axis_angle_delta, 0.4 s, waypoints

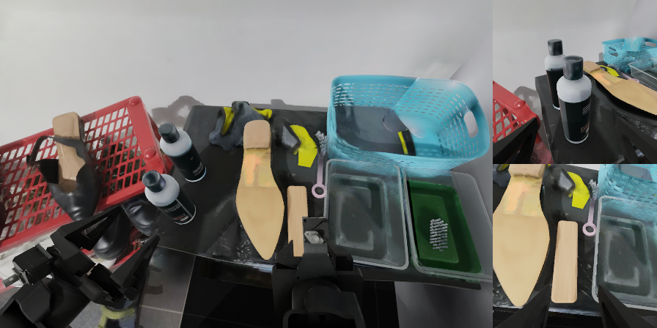R 373 10 83, 70 1 -71, 11 -99 10, 48. L 362 276 122, 89 -41 -18, -42 -91 -2, 81. Camera 310 66 480, 44 13 -89, 14 -99 -8

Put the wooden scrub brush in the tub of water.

right position: -0.3 1.3 -0.4; rotation: -0.69 -0.51 0.51 2.2; gripper: 4.9
left position: 0.0 0.0 0.0; gripper: 8.2
